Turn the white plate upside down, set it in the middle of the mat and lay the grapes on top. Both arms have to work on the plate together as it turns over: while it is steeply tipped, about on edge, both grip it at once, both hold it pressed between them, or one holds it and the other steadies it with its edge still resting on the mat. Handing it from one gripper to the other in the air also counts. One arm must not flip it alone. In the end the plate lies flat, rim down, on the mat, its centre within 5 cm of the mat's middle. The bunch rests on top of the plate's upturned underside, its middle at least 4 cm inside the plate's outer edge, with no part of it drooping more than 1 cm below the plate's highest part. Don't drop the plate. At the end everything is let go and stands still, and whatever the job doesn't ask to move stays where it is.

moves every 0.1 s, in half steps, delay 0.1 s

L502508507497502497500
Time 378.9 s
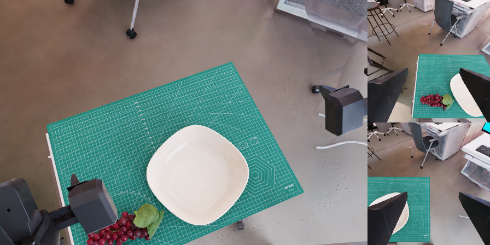C567 R567609316473561574593499536085 L449608271475565571593496536087

L506534522491504490500
L515566543484508481500
L526602560474510473500
L536630566467512463500
L547650561460512459500
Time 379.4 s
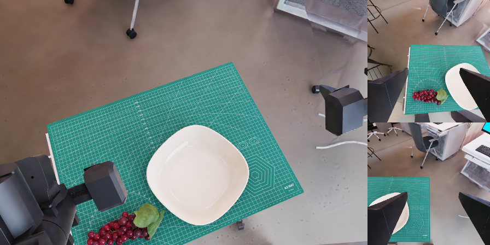C567 R567609316473561574593499535085 L453624280490578562594487532087

L555660552459510456500
L563664536457508457500
L564660519456506459500
L560644506459502462500
L555622498465500469500
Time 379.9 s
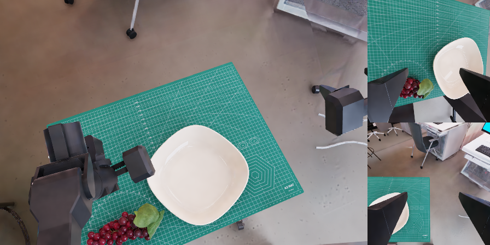C567 R567609316473561574593499535085 L468664289525592529587466534087

L543590493475500477500
L524554492484500485500
L510520497494500493500
hold
hold
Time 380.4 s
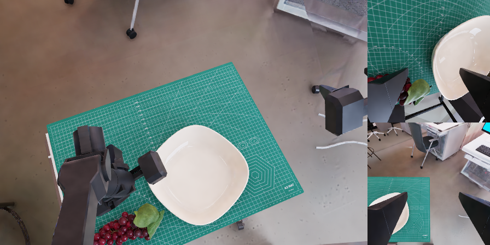C567 R567609316473561574593499535085 L476681287538591514582460541087

hold
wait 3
R500500500494512515460 L505510504500500500460
R501500498488524530460 L509520506502498501460
R500502500486528535470 L511526504502498501471
R499500502488526532491 L509526504500498500492
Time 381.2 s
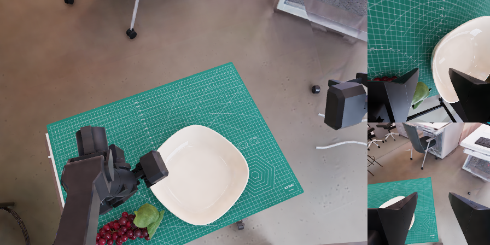C567 R568609316473562574596512525042 L477683288538591515582459541042

R500500500490522524508 L509520504500500500509
R500502500491518522500 L507518503500500500491
R500502500492516520500 L506518502
R500500500492516520500 L506518502
R500500500493516519500 L506516502
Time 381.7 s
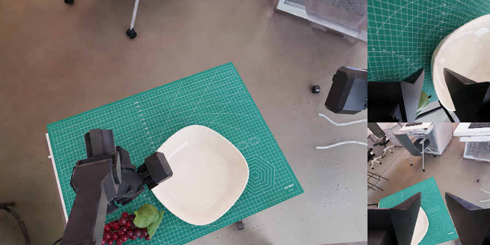C567 R568609316474562574594532506039 L478688289538591516581459541035

R500500500493514517500 L506514502
R500500500494512515500 L504512500
R500500500495510513500 L504512500
R500500500496510511500 L504512501
R500500500496508511500 L504510501
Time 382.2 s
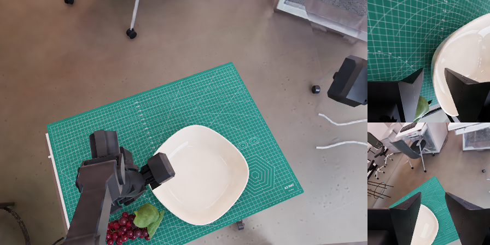C567 R567609316474562574589544494039 L480691289538591516581459541035

R500500500496508511500 L504508501
R500500500497506507500 L504508500
R500502500495510513500 L502508501500500500487
R500500500493516519500 L502510501500500500487
R500502500490520524500 L502510501
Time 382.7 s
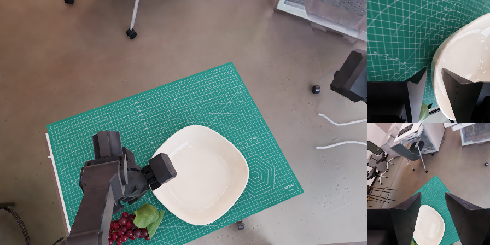C567 R567609316474563574584553485039 L480693290538591516581459541022

R500500500490520524500 L504510500
R500500500491520522500 L504510500
R500502500491520522500 L504510500
R500500500493516519500 L502508501
R500500500496508511500 L503506499500500500479
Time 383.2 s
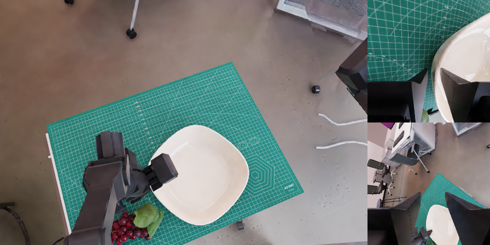C567 R567609316475563573568566467039 L481695290538591516581459541021

L501502498500500500479
L501502498498500499493
hold
hold
hold
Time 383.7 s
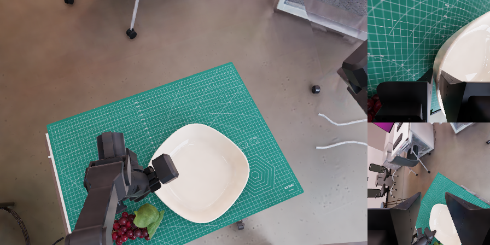C567 R567608316475563573565567464039 L481695290538591515581459541004

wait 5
L499478502
L497456503502500501497
L489446513514504508497
L481444521524506516497
L477446525529506520497
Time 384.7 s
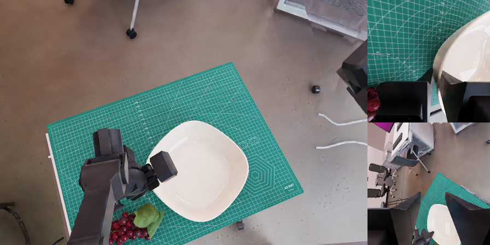C567 R567609316475563573565567464039 L480688291535592519583461539004

L474446526531506521497
L474446526532508521497
L473446526532506523497
L474452528532506523497
L474456528532504523497
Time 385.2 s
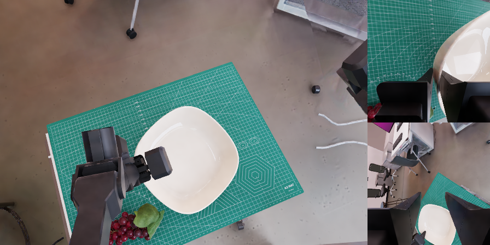C567 R567609316475563573565567464039 L473676297519589540592469525004

L474456528531504525497
L473456526531502525497
L472456528531502525497
L472456528533500526497
L472458528531500525497
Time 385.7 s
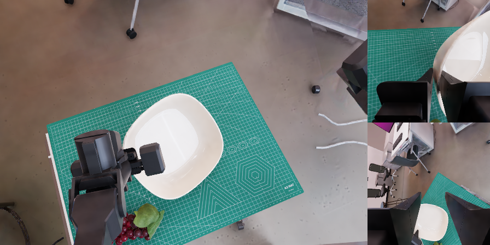C567 R567609316475563573565567464039 L465666304502579562597484516004

L472458528531498525497
L471458529531496525497
L472460528531496525497
L470462527531494525497
L470464527531494525497
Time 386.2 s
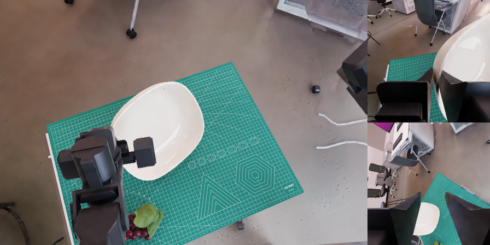C567 R567609316475563573565567464039 L458658311486559579599502516004

L473472524527494524497
L477476519524494520497
L480478518522492515497
L483484517520492514497
L478484517520492514497
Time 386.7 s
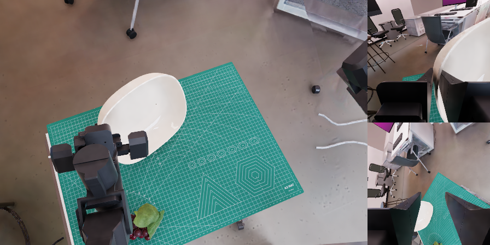C567 R567609316475563573565567464039 L451653316472539588596515523004

L481490514518494514497
L489492511513496510497
L489492511512496509497
L489494511512494509497
L487494510513494510497
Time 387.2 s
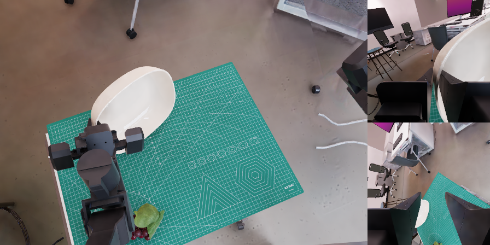C567 R567609316475563573565567464039 L448653319465526590593522530004

L489494511514496508497
L492494510512496507497
L494494510510496506497
L496496505507498503497
L499500502
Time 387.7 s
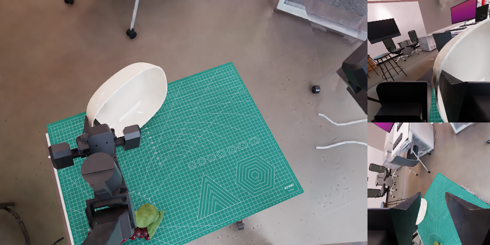C567 R567609316475563573565567464039 L445654321460516590590525535004

L499500502
L501500503
L502502501
L502500501
hold
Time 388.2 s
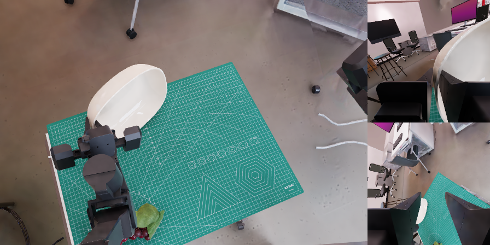C567 R567609316475563573565567464039 L445656321460516590590525535004

L499498502
L501500503
L502502501
L502502501
L501500503
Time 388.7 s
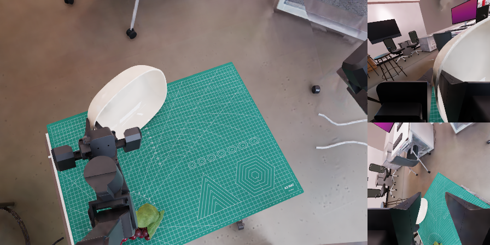C567 R567609316475563573565567464039 L445657321460515590590524536004

hold
hold
hold
L502496501
hold
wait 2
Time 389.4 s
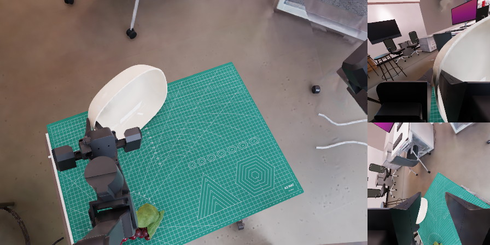C567 R567609316475563573565567464039 L445657321460515591590524536004

hold
R493502506
R472500523502498505500
R441504546504498512500
R409508563503496519500
R381514573504494523500
R355526574502492527500
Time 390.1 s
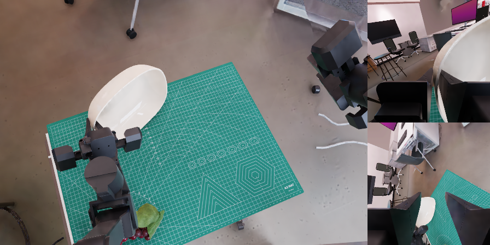C567 R553610326467559573559573467039 L445657321460515591590524536004

R332540565500490528500
R317550550498490532500
R310562530498490533500
R313570510496490533500
R324574493495490530500
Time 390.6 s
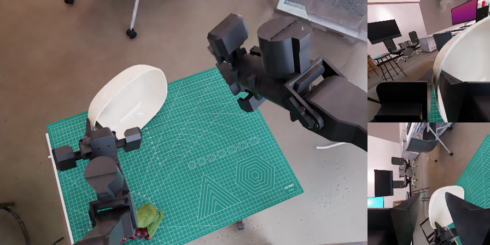C567 R509623338448549570541586470039 L445657321460515591590524536004

R347572480493490528500
R375564472493490523500
R409550475495492517500
R446530483496496509500
R481512495
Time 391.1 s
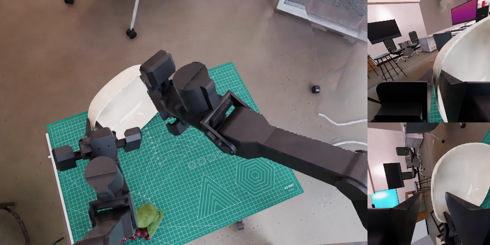C567 R477640332434542563527591468039 L445657321460515591590524536004

hold
hold
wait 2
R493502508
R483508515503500499500
R481508516
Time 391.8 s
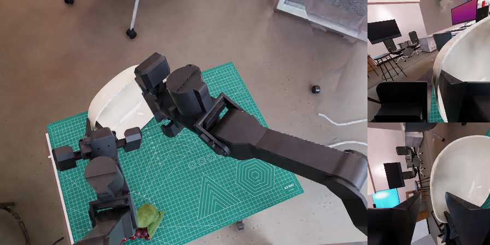C567 R475641333434541563526591467039 L445657321460515591590524536004

R483508515501500498500
R484506513501502498500
R487504512
R487504510501500498500
R487504510
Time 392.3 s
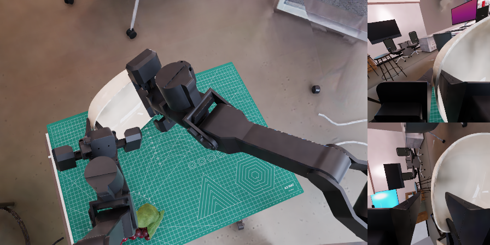C567 R471643337435541564527591468039 L445657321460515591590524536004

R488502508503500499500
R491504507
R491504505
R493502506
R493502508501500498500
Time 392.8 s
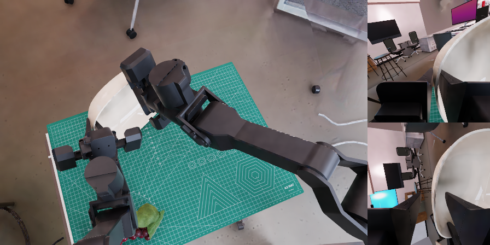C567 R469644338435541564527591469039 L445657321460515591590524536004

R493504506
R494504504501500498483
R494502504500500500483
R493502506500500500489
R493504506500500500507
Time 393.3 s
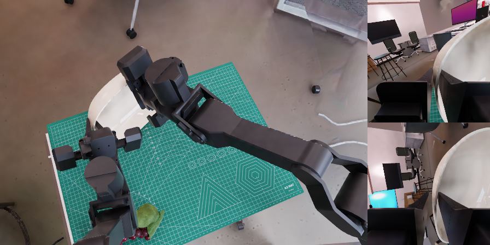C567 R467645340436542564528591469016 L445657321460515591590524536004

R493504506
R491502505
R493502506
R494500504
R497500501500500500481
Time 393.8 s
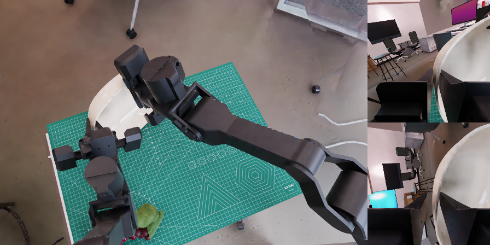C567 R466646342436542564528591469019 L445657321460515591590524536004

R500500500500500500481
R500500500500500500491
hold
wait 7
R500500500500500500509 L500500500497500501529
L500498500500500500529
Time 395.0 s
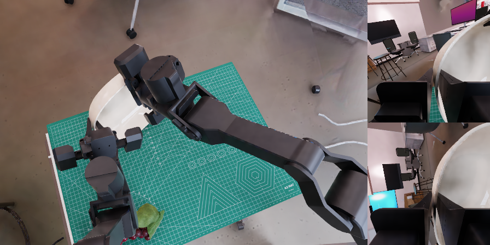C567 R466646342436542565528591469004 L445657322461515591591524535007

L500498500500500500523
R501496503 L501504498
L501508498
L499506497
hold
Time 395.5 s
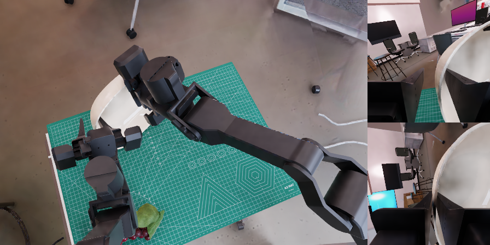C567 R465646342436542564529591469004 L445656322461514591590524535033

L504502489
L507500477497500501500
L511500472496502500500
L513498473
L513500473496502499500
L513502473
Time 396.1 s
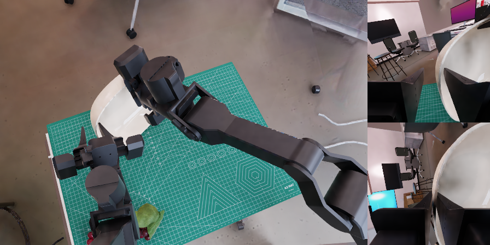C567 R465646342436542564529591469004 L447656316461516591591524535033

L511500472496502499500
L513502473
L509498482
R506500491502500501500 L498500482496500500508
R514500486505500504500 L492496477494500504508
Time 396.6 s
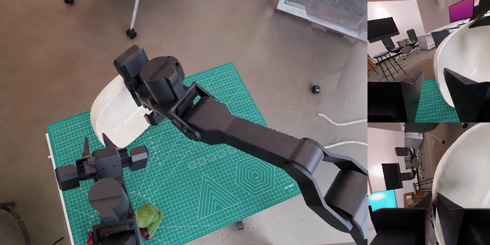C567 R466646341436542564529591469004 L449656310462519591591525533034

R516506482505500504500 L487496473494498504500
R517506483505500504500 L489496474494498504500
R517504483506500502500 L489498474494498504500
R517506483507500503500 L487498473496498505500
R517506483506500502500 L489496472496498505500
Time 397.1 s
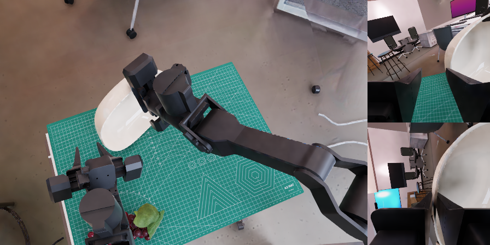C567 R469645338434536566525593474004 L446655303459522589589529534040

R517506485506500502500 L491496475496498505500
R517510483505500504500 L495496481492500503505
R521510480505500504500 L501498487490502505505
R521512478505500504500 L503498488487504506500
R521514478503500503500 L503496488487504506500
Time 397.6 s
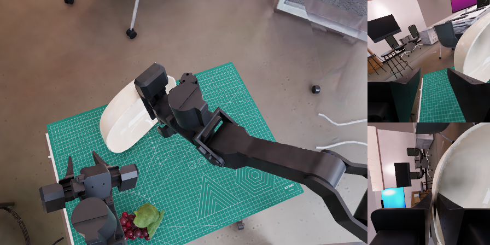C567 R474645334433529568520596480004 L444654298458525587588535532045

R522514477503500503500 L503496488487504506500
R522516477504500501500 L503498488488502504500
R515514484 L501498492492502503500
R515518484501498498514 L504502491492504503500
R518520481499500497505 L506502490490504503500
